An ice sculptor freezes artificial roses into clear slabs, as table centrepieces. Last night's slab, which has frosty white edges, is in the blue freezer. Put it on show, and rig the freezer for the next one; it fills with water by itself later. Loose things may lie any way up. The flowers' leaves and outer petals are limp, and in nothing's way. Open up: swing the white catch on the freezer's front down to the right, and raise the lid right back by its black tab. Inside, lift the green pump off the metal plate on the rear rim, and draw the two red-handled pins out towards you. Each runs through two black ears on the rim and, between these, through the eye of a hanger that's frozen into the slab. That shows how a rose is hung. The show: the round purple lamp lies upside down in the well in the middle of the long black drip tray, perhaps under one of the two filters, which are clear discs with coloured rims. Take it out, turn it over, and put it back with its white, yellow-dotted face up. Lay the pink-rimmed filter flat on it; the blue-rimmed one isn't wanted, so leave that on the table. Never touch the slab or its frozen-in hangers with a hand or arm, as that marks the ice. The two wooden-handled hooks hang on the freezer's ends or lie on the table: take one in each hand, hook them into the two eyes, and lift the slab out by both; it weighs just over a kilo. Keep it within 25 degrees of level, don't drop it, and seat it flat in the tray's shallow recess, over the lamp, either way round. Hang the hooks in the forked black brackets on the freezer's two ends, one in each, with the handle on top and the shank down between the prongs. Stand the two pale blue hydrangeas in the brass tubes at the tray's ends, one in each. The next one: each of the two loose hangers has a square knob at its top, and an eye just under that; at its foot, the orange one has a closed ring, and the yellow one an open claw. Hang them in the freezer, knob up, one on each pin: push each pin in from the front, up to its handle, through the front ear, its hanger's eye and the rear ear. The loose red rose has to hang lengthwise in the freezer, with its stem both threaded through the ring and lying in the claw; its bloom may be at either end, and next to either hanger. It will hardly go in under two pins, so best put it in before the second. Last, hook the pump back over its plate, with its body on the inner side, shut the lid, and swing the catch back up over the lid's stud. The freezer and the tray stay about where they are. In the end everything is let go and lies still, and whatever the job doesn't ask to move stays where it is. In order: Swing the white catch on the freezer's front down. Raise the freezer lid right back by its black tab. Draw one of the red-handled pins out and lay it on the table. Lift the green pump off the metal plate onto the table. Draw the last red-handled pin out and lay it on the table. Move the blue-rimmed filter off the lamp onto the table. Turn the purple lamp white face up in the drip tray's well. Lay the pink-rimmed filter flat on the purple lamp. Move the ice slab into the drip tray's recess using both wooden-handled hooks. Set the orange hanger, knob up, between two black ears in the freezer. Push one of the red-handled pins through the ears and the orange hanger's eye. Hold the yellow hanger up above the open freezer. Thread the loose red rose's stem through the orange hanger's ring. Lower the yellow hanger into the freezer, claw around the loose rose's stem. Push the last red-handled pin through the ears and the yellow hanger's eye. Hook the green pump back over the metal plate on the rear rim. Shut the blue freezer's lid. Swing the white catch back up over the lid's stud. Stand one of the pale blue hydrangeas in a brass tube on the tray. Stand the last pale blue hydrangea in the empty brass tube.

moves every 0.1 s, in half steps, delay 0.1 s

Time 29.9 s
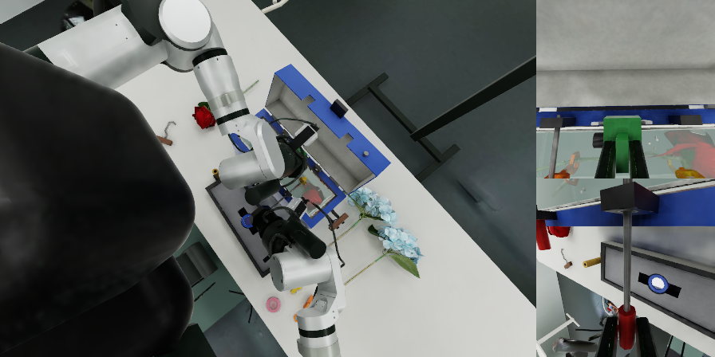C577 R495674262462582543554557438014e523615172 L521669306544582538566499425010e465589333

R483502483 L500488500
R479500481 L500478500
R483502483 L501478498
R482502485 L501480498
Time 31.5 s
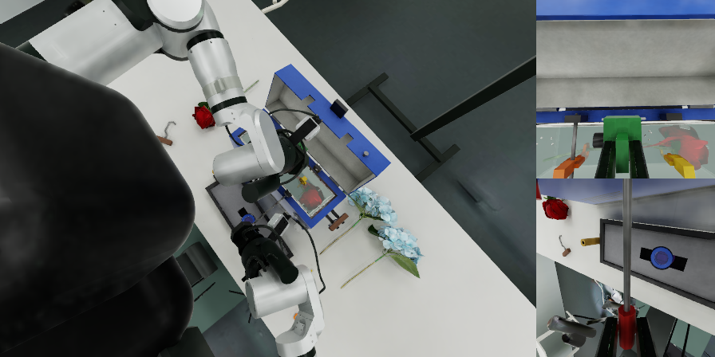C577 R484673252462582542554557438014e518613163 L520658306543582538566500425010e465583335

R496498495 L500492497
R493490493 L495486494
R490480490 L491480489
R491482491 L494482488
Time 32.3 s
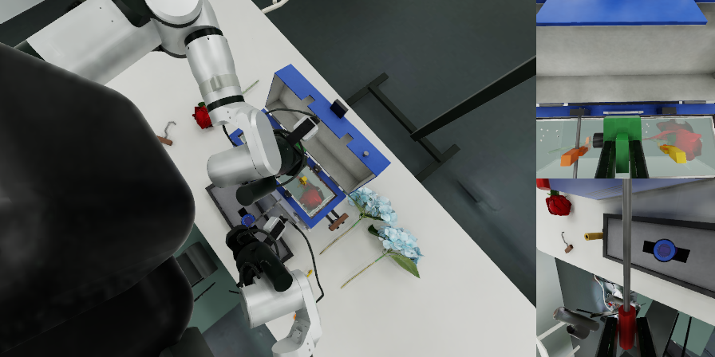C577 R482670250462582542554557438014e518611161 L518655304543582538566499425010e464581336

L500492503e495498507
L502474518496498499491e482494522
L501450540492496497491e462490544
L500426562492496494491e440484560
L497406581493496493491e423480568
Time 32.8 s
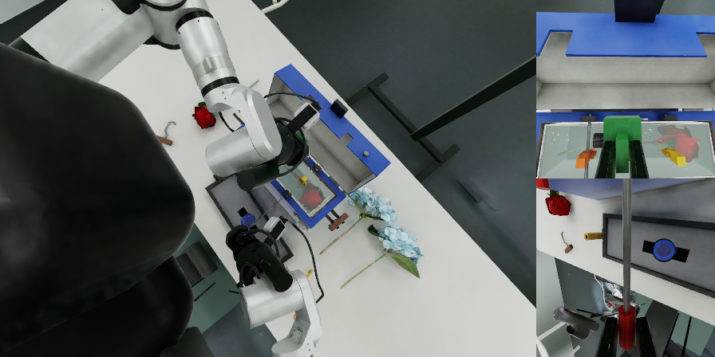C577 R482670250462582542554557438014e518611161 L519646312544582535567496426010e457579343

L489388598498496489491e409474570
L477378609503498485491e398470565
L467376609509500484491e393468554
L460382602515500486491e398468540
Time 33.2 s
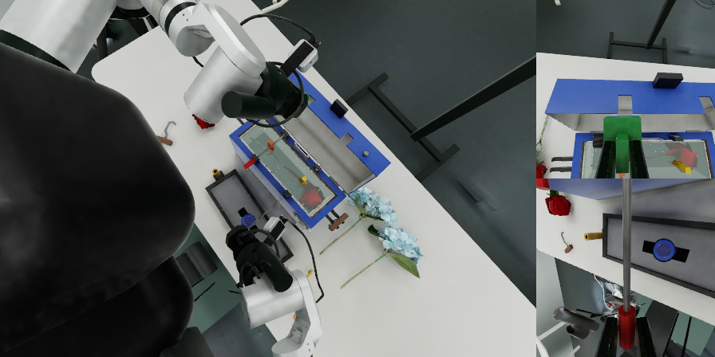C577 R482670250462582542554557438015e518611161 L515625331550579537567492426010e441574354

L457396585515500489491e413468526
L461420563513500492491e430474516
L473452538511500495491e457484509
L489482512e483494503
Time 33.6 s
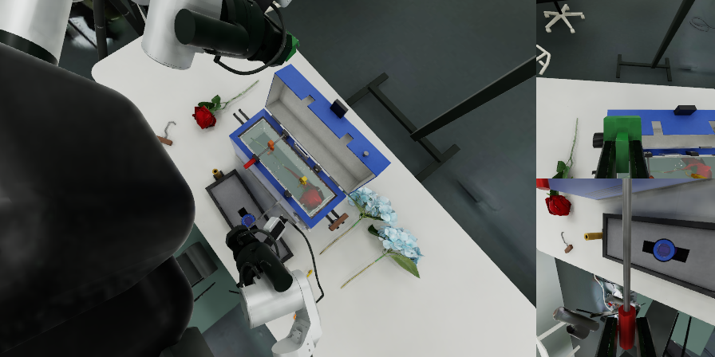C577 R482670250462582542554557438015e518611161 L508606346555571544566495425010e425568359

L497496500
hold
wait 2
L504504501498500499491e500504500
L519516511492498497491e502518501
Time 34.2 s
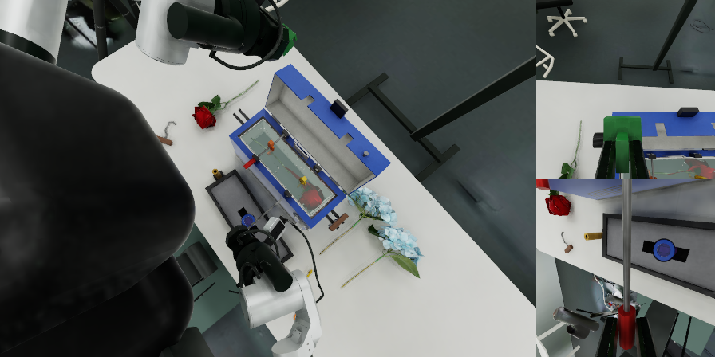C577 R482670250462582542554557438015e518611161 L507605347555570545566495425010e423569360

L536538528488496496491e505538503
L545562547483492496491e504558501
L545590568479488495491e500576500
L536616591479484495491e493590495
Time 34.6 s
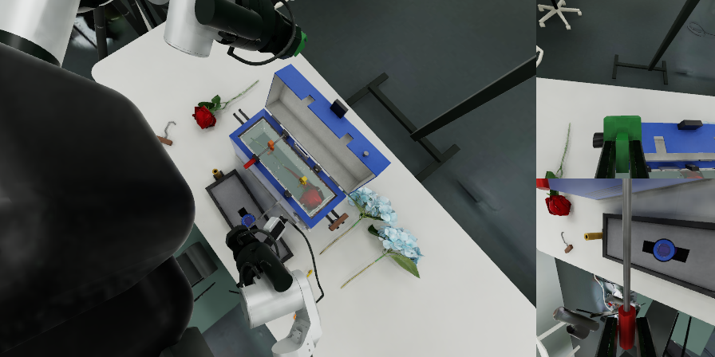C577 R482670250462582542554557438015e518611161 L516616356557572539569485429010e423579360

L513646610481478499491e485600490
L481674624485474504491e476606483
L441698632489470509491e462608473
L397714628492470514491e451604465
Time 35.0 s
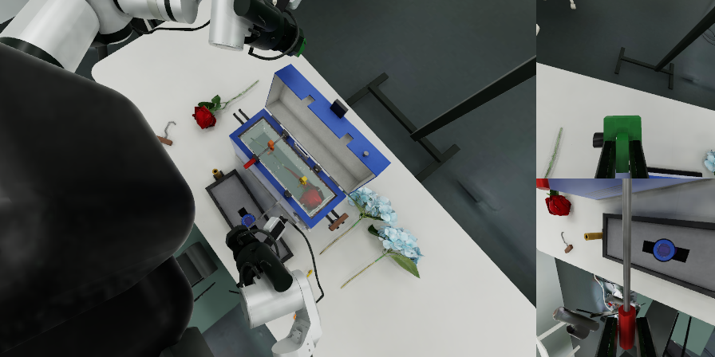C577 R482670250462582542554557438015e518611161 L514648380550576541579479442010e418598356

L357720612494470518491e442594461
L327710588497472522491e438580456
L316688563500478524491e441568456
L325654540501482523491e447552460
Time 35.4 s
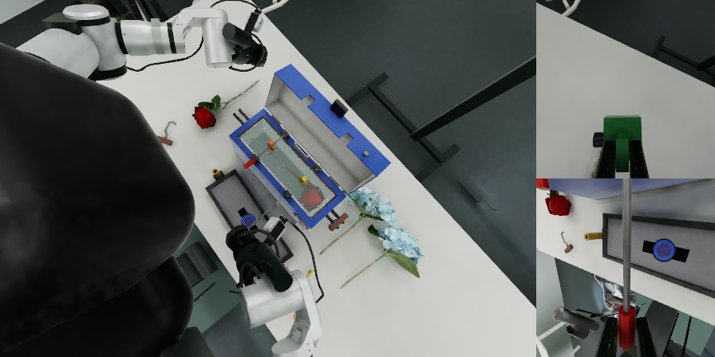C577 R482670250462582542554557438015e518611161 L488685398534582547589488456010e409614350

L356614520499486519491e460536467
L408568509498492513491e476522478
L464528502e491508491
L494506501
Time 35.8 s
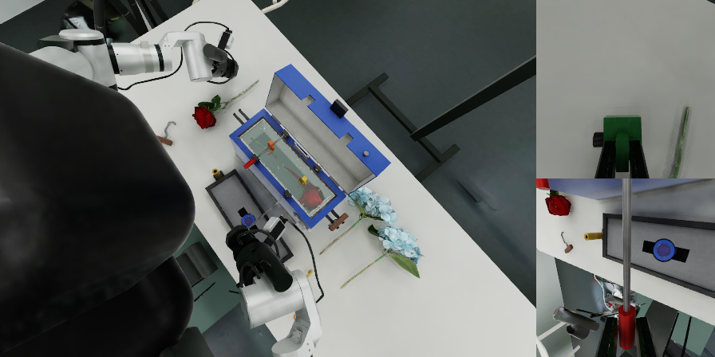C577 R482670250462582542554557438015e518611161 L463705402520585548593499463010e402621344

hold
hold
hold
R508534457478510507490e495492489
R519584369439526520490e489476470
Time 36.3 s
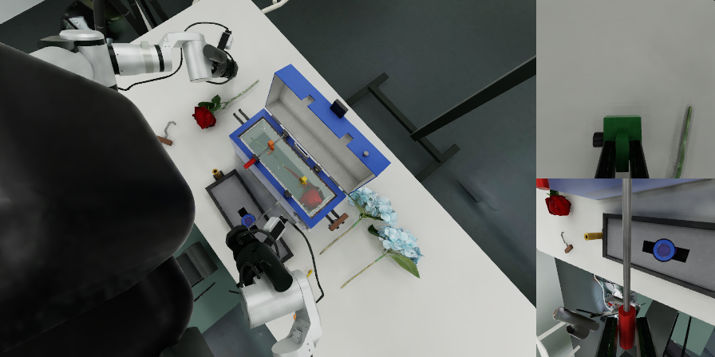C577 R482672247461584539552555434014e517610160 L463705402520585549593499463010e402621344

R519590342431530522490e487472466
R510546409461516509490e492484480
R501510478490504503490
hold
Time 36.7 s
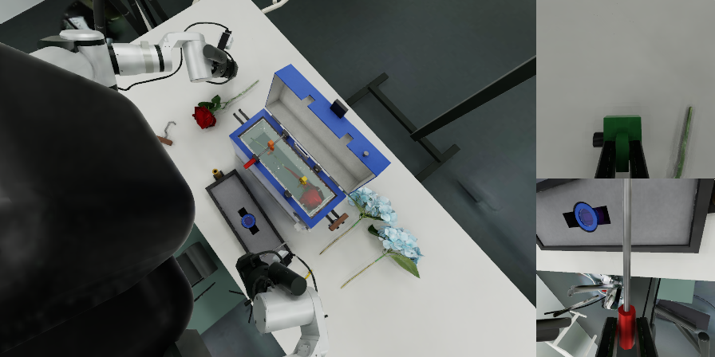C577 R485683227457589517537535414014e516607156 L463705402520585549593499463010e402621344

hold
hold
R513506506502500497490e499504502
R552522513502502487490e495514504
R605540518503506475490e487526508
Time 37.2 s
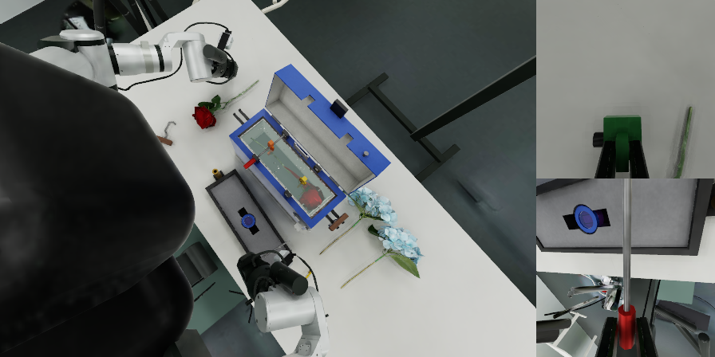C577 R489685228461590518539534414014e515609156 L463705402520585549593499463010e402621344

R649552515501510467490e480536511
R678558498498516464490e476542513
R687558471493520465490e470546515
R678556435485524470490e466548517
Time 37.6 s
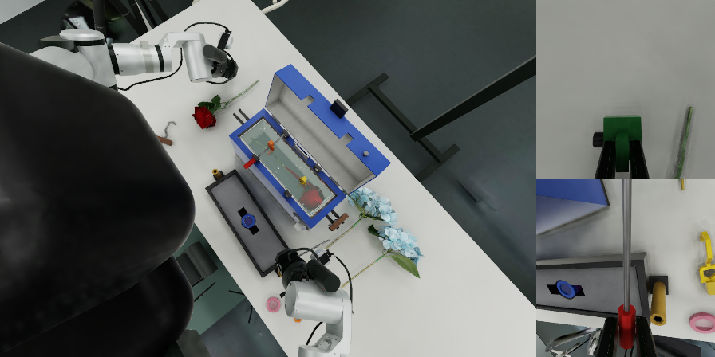C577 R519695228483597520540525412014e511615158 L463705402520585549593499463010e402621344

R651556404481528479490e463548518
R614556380480530491490e461544517
R570556370480530498490e462538515
R529552379482526504490e466530513
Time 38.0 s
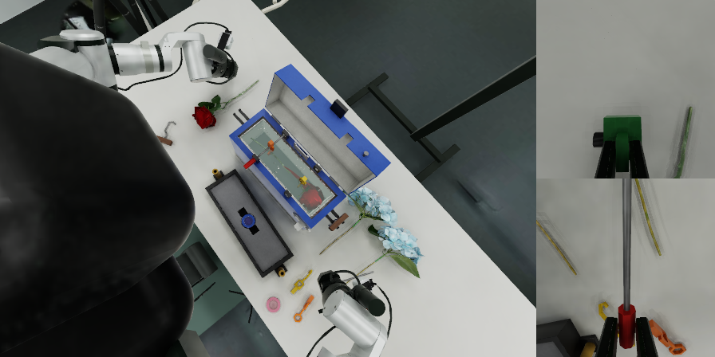C577 R548706208499600508526507404014e505623162 L463705402520585549593499463010e402621344

R502542404487520508490e473522510
R496526440493512507490e484514508
R495510477495504504490e495506504
R498502496
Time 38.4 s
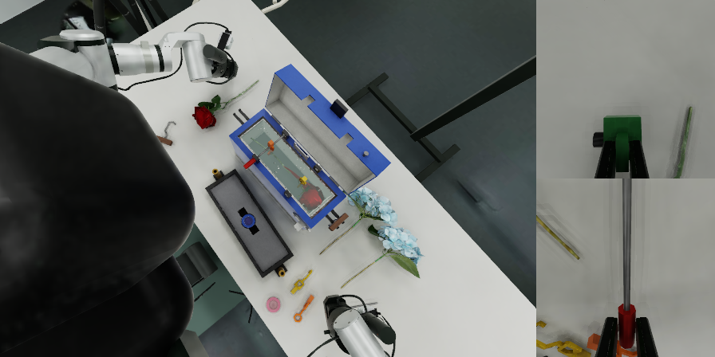C577 R550713191496600499514499401014e500628163 L463705402520585549593499463010e402621344

hold
hold
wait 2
R500512500 L500512500
R500524500 L500524500
